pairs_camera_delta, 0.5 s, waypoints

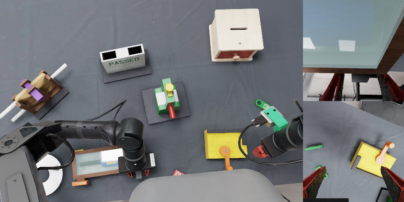R 333 123 725, 1 30 96, -90 42 -12, 98. L -40 234 840, 7 65 76, 99 -14 2, 40. Camera 921, 0 -22 -98

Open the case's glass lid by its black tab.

R: position x=+1 y=+2 z=+1 | L: position x=+1 y=+7 z=+8 rotation rx=-0.4 ry=-0.2 rz=-0.3
